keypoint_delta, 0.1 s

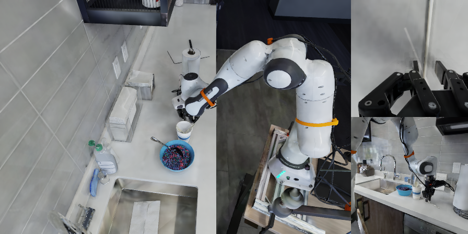R 70 967 787, 0 100 0, 86 0 -51, 33. Camera 1157, 0 76 65, 100 0 0

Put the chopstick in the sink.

R497508502505500498497500502
